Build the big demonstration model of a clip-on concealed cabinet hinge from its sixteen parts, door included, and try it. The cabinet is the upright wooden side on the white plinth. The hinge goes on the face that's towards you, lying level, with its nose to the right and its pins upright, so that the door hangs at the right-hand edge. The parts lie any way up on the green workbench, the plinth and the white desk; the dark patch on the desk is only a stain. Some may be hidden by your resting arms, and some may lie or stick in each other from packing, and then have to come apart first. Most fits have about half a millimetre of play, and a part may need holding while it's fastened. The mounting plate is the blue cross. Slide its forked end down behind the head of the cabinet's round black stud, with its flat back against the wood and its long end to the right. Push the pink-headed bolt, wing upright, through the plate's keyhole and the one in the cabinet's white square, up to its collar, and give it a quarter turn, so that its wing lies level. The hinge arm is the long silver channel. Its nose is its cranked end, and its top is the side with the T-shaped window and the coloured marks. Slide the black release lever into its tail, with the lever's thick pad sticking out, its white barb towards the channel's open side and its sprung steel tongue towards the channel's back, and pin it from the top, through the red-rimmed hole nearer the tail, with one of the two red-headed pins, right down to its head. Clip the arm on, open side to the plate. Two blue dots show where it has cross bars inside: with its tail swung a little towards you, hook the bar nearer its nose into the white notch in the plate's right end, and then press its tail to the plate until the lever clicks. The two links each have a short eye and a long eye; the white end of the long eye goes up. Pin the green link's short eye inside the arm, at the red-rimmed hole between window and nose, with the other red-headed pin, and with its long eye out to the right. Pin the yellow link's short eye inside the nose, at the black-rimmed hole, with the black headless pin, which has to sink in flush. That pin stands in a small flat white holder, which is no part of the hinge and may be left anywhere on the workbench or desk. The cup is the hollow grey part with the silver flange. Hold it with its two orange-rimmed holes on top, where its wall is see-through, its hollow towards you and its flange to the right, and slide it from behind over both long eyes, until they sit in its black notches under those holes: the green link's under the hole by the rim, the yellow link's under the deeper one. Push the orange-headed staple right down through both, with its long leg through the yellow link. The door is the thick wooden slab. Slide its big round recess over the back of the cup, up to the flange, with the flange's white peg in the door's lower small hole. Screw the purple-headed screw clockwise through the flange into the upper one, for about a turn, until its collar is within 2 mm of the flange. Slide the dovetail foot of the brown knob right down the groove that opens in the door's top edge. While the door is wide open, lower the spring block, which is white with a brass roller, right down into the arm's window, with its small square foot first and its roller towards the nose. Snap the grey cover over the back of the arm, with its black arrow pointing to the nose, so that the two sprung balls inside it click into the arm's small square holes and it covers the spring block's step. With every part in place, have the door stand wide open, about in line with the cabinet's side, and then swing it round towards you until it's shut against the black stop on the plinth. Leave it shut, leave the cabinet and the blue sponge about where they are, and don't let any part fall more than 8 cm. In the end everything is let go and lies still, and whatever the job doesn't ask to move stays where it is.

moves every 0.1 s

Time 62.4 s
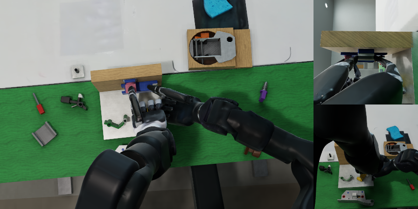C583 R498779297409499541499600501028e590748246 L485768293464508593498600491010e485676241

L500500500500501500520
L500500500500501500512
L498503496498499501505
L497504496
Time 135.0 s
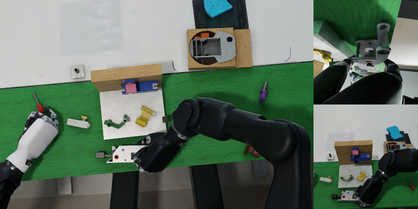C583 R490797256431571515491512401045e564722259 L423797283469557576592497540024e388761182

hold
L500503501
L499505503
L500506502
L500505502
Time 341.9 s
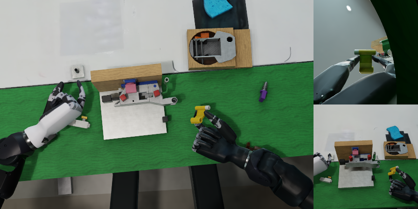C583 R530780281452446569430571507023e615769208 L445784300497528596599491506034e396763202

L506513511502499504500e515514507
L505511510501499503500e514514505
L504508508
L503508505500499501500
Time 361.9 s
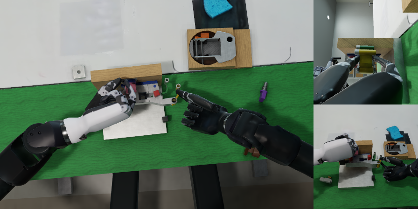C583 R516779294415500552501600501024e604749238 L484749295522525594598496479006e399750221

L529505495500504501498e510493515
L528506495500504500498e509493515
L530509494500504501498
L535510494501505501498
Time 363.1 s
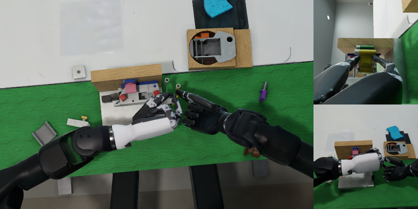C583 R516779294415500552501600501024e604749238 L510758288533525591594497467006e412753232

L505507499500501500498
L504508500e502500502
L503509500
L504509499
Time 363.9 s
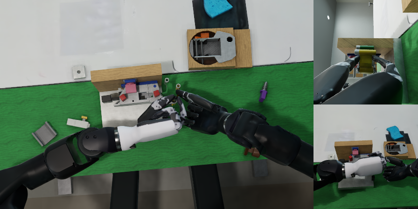C583 R516779294415500552501600501024e604749238 L513762287534525591594497466006e414754232

L499501501
L499501501
L499502501
L499501501
L499501501
L499501501
L499501502
L499502501
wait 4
L499502501
L499504502
L499505502
L499505501
L500503499
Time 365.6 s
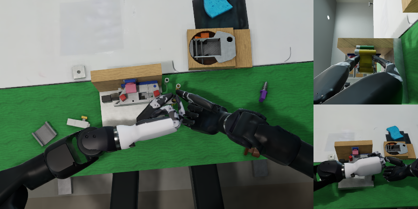C583 R516779294415500552501600501024e604749238 L512764289533525591594498467006e414755232

L501502499
hold
hold
L501503499
L501506499
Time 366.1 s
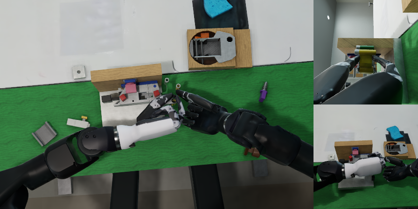C583 R516779294415500552501600501024e604749238 L512765288533524591594498467006e415755231

L501506499
L501506498
L501507498
L501506499
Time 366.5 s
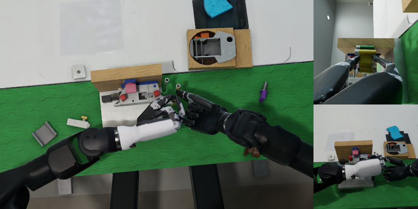C583 R516779294415500552501600501024e604749238 L512767288533524591594498467006e415757231

L500506499
L501507499
L500507499
L500509499
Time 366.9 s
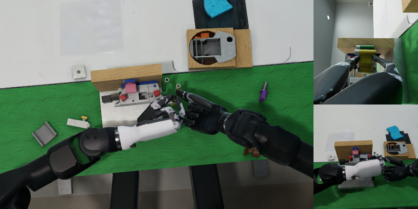C583 R516779294415500552501600501024e604749238 L512767288533523591594497467006e415758230

L500512498
L500500500500500500498
hold
hold
hold
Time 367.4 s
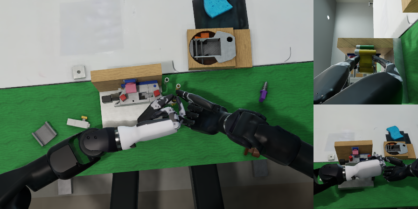C583 R516779294415500552501600501024e604749238 L512767288534522592594496466006e415758230

L501502498498501501498
L501503498496501501498
L501503498496501502498
L500502497497501503498
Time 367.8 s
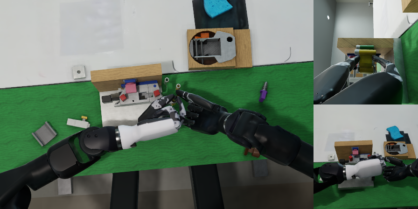C583 R516779294415500552501600501024e604749238 L513767288534526590594496466006e416757231

L499502498499501504498
L498502499501501504498
L499502501502500503498
L500501501504500502498
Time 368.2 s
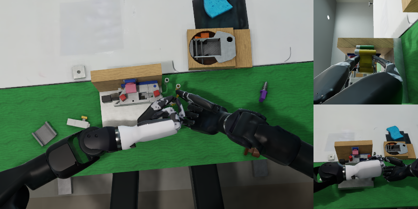C583 R516779294415500552501600501024e604749238 L512769288534527590594501465006e415756231

L500499502504500500498
L501498502503500498498
L501498502502500496498
L501500503501499496498
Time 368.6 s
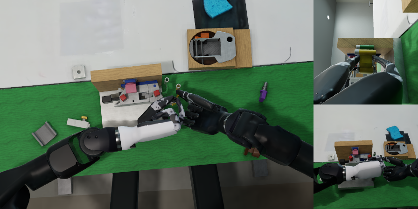C583 R516779294415500552501600501024e604749238 L513769288535523591593500464006e415757231

L502500502500499496498
L502499501499499497498
L502499499497500498498
L503499498496500499498
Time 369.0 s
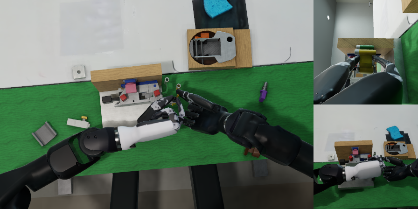C583 R516779294415500552501600501024e604749238 L512769288534525591594497465006e415758230

L501500499499500501498
L499502501502500503498
hold
hold
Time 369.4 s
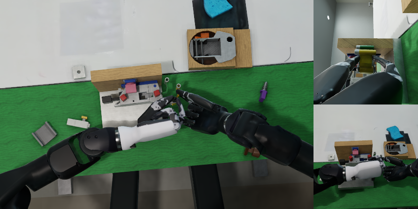C583 R516779294415500552501600501024e604749238 L512769288534525591594498465006e415758231

hold
hold
L501503500
L501506500
L500506500
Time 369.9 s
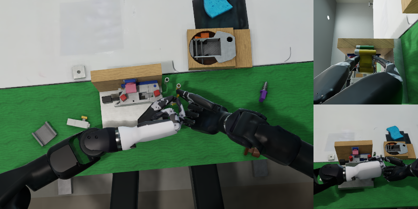C583 R516779294415500552501600501024e604749238 L513769288534524591594499465006e415757231

L500505500
L500505500
L500505501
L500504501
L500505501
L500505501
L500504501
L500505500
L500507499
L499508499
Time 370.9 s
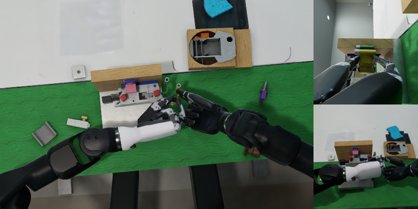C583 R516779294415500552501600501024e604749238 L513769288534523591594499465006e415758230

L499508499
L499508499
L499508499
L499508499
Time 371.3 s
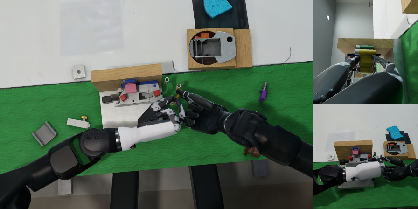C583 R516779294415500552501600501024e604749238 L512769288534523591594498465006e415758230

L499507500
L499507500
L499507500
L499507500
L499505499499500499498
L498504499500500498498
L498505499497500498498
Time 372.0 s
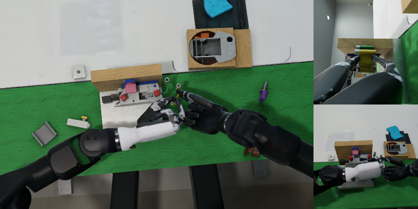C583 R516779294415500552501600501024e604749238 L512770287535522591594497465006e415759230

L499506500494500498498
L500504500495500502498
L500500501497500505498
L501497500501500505498
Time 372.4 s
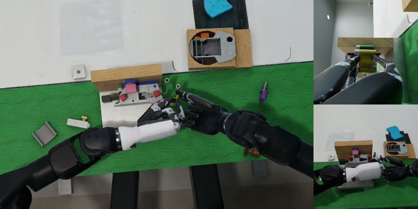C583 R515779294414500552501600501024e604749238 L512773287533529590594499466006e416758230

L501496499505501504498
L501496499507501500498
L501496499507500497498
L500495500504500494498
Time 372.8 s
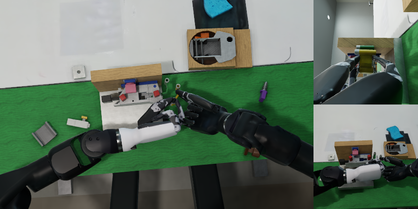C583 R515779294414500552500600501024e604749238 L512773287533523591594502465006e416758230

L500496500500500492498
L500496500497500495498
L500497500495500498498
L500496500498500501498
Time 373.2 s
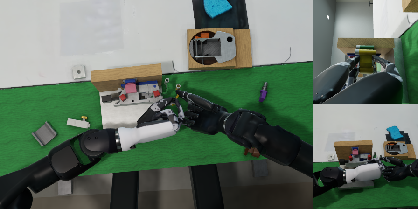C583 R516779294414500552501600501024e604749238 L512773287534525591594497466006e416760229

L501496500501500502498
L501495499
L501496499
L501496499
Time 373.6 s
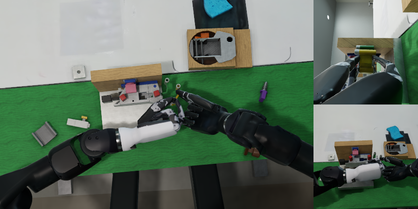C583 R516779294414500552501600501024e604749238 L512773287533526591594499466006e416759230

L501496499
L501496499
L501496499
L501496499
L501497499
L501497499
L501498500
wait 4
R502500500500506500490
R503500499500511500490
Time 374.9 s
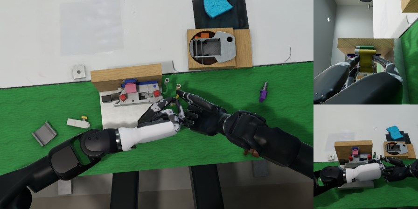C583 R516779294417500556501600500024e604749238 L512773287533525591594499466006e416759230

R502501498500514500490
R501501498500514501490
R500501498500508501490
hold
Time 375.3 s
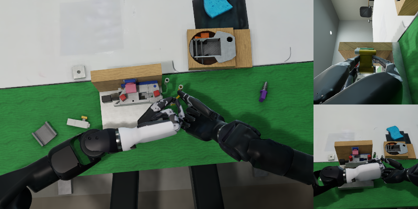C583 R517779293426500567500600500024e603753237 L512772287533525591594499466006e416759230

hold
hold
R501500500500501500520
R501500500500501500520
R501500501500500500515
